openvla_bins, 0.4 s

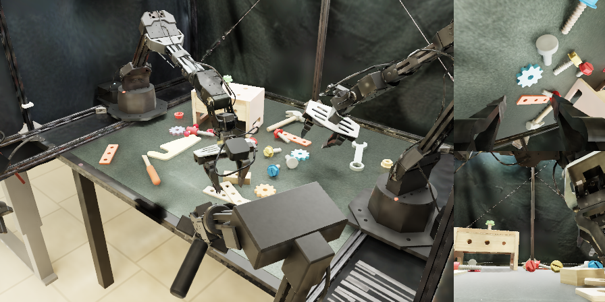R 242 -30 1119, -29 45 85, -90 -44 -7, 57. L 7 89 1017, 13 96 26, 91 -21 34, 53. Camera 604, -1 -87 -50

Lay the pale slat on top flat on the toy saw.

128 128 128 128 128 128 252 128 129 128 128 128 128 229
